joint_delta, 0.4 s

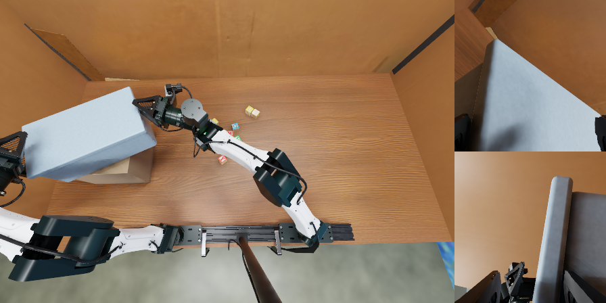R joints 49 135 111 36 -27 90, 388 306 315, 24 95 19, 12 16 -98, 43. L joints 75 103 103 -53 69 -3, 261 597 339, 95 -4 -30, 22 -60 77, 88. Camera 68 36 788, 33 1 -94, -2 -100 -2

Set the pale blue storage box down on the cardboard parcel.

R496522494489501499501 L505509473498487498498
